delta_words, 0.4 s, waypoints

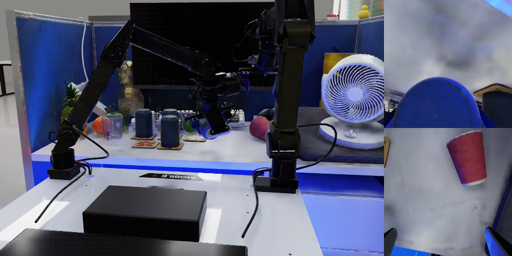R 232 156 1184, -4 91 40, 100 2 7, 87. L 57 272 1124, 5 85 53, -95 21 -24, 67. Camera 362, 0 23 97, 100 0 0

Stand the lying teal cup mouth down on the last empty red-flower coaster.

R right 0 tipaway 0 open 1 L left 45 up 79 away 12 tipnear 8 ccw 16 tipright 18 close 13
